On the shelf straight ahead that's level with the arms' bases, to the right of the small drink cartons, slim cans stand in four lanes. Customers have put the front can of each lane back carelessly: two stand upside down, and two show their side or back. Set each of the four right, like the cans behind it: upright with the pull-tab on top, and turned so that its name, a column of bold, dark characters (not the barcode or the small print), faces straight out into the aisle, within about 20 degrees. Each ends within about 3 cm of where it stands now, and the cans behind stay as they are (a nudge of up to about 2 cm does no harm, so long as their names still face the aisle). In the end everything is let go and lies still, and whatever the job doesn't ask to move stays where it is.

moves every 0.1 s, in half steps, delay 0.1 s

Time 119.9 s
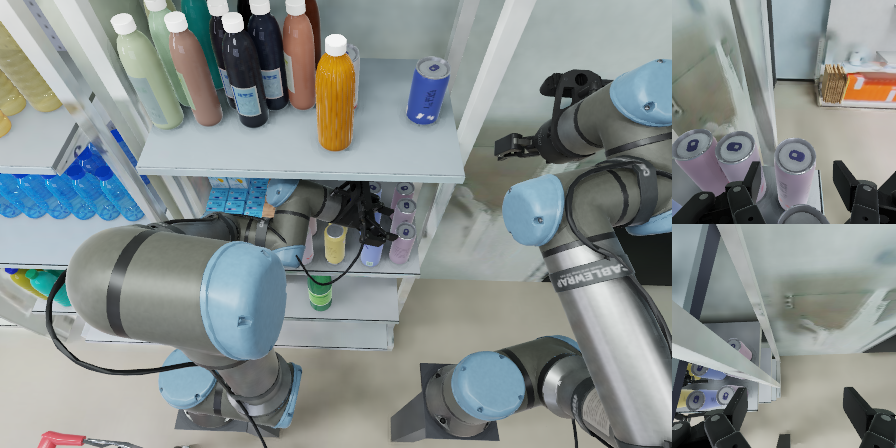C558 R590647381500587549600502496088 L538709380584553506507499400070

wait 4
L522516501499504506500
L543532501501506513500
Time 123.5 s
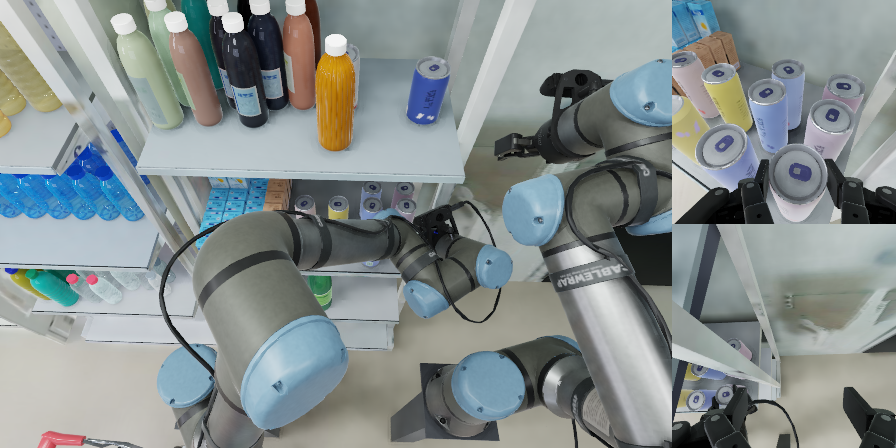C558 R590647381500587549600502496088 L544718383463565566587500549055

L501474494495518498515
L501448487491538496509
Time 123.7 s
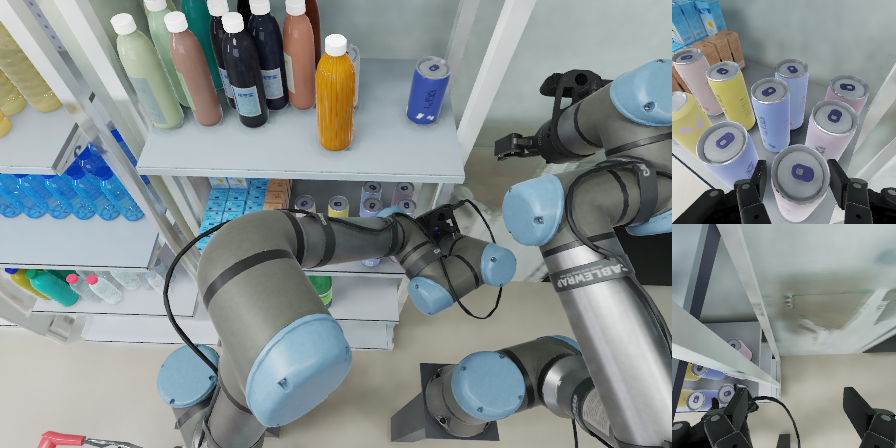C558 R590647381500587549600502496088 L544718383462566565586500550065

L471444472491540496500
L443462462495528498500
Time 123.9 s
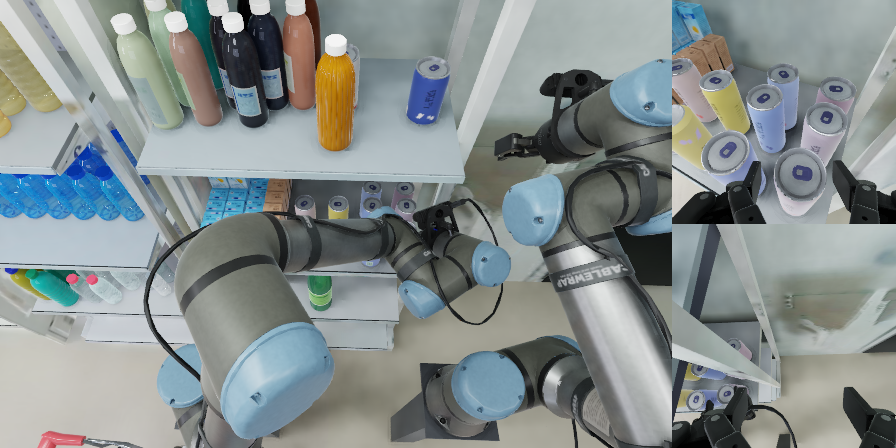C558 R590647381500587549600502496088 L544712381471568567592500539069

L410484447496514498500
L399490442498510499500
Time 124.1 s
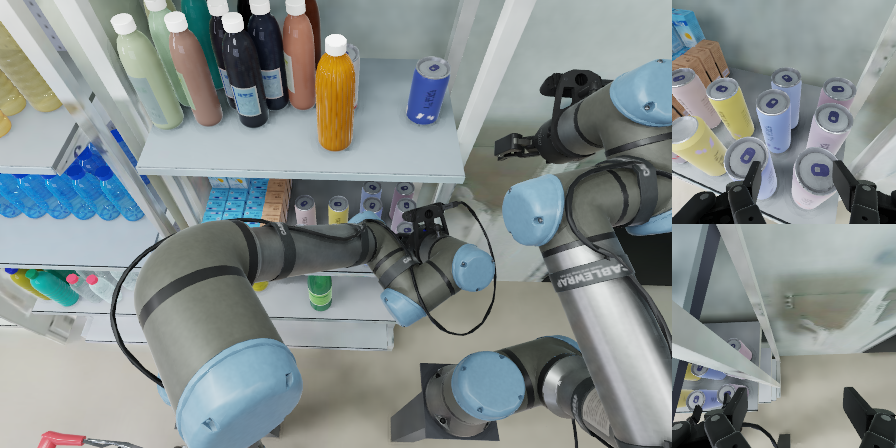C558 R590647381500587549600502496088 L538709377477569568595500532069

L429498462
L468500484
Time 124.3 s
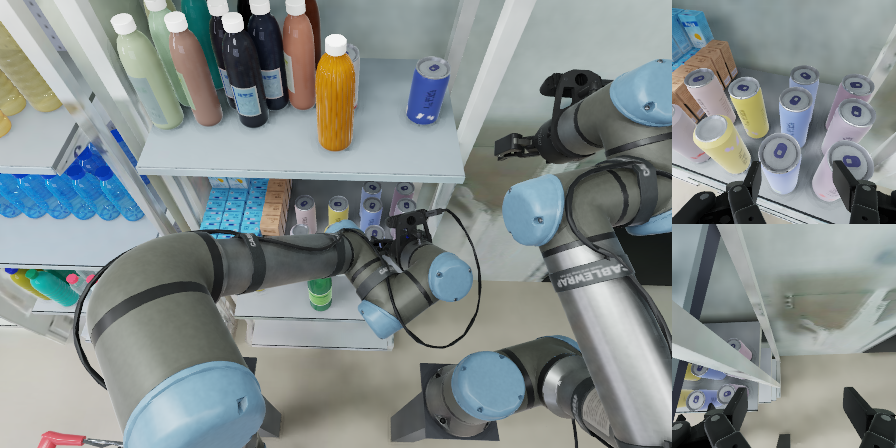C558 R590647381500587549600502496088 L529709372479570569596500529069

hold
hold
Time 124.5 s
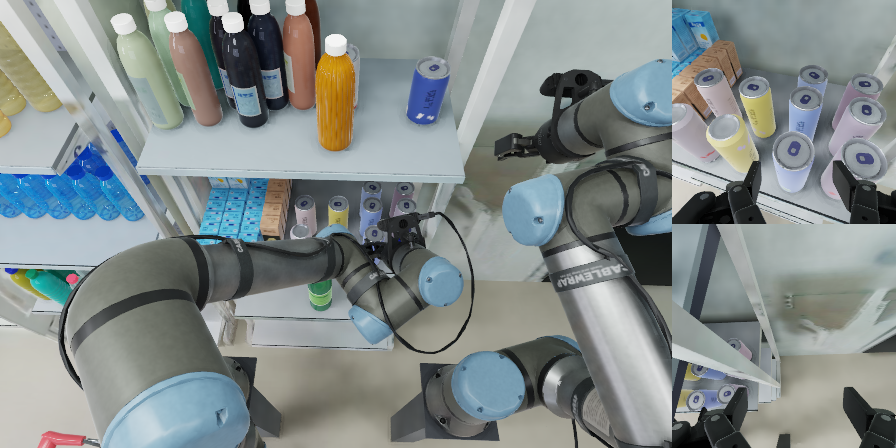C558 R590647381500587549600502496088 L527708371479570569596500529069

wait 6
L493516521502500501500
L487532540504500502500
L482544551505500502500
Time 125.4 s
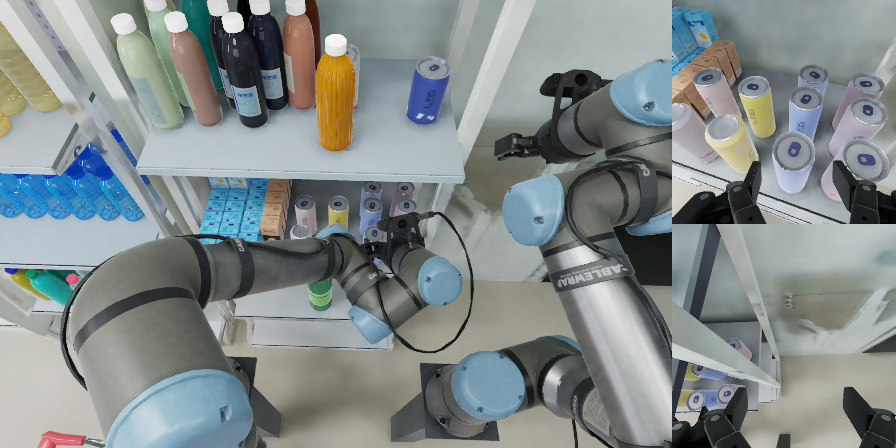C558 R590647381500587549600502496088 L527710373479569569596500529069

L484542546505500502500
L490536528505500502500
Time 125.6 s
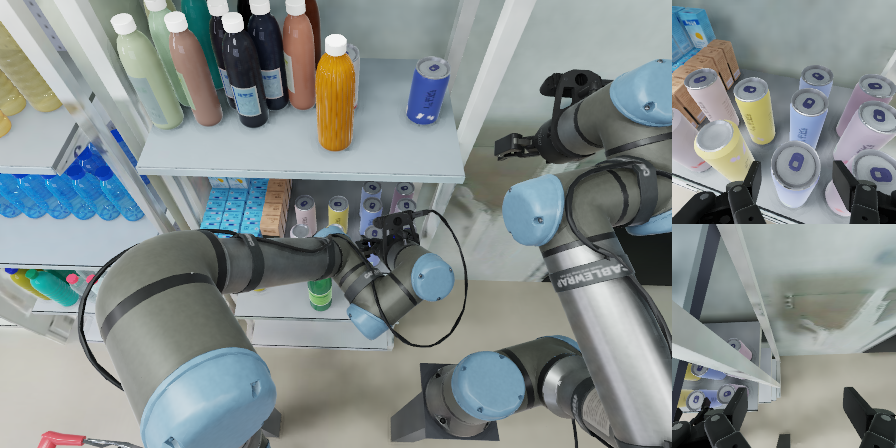C558 R590647381500587549600502496088 L525714378479568570596500529069

L495532515505500502500
L498518504504500502493
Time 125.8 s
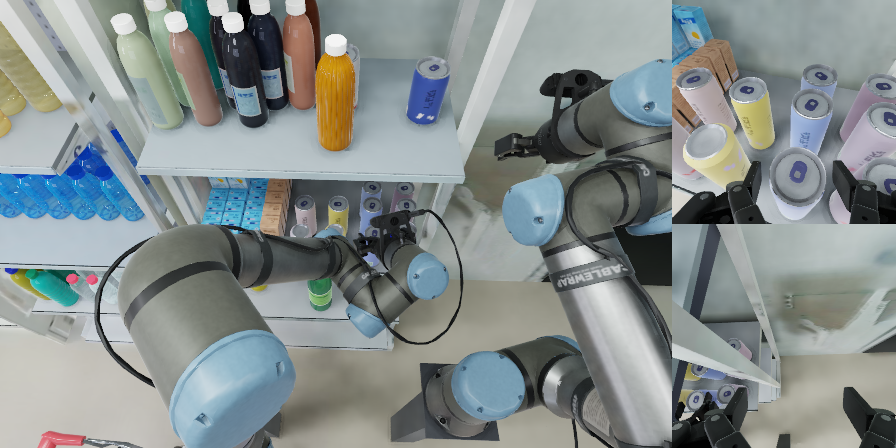C558 R590647381500587549600502496088 L524717380478567571596500529069

L499510502502500501493
L500500500500500500460
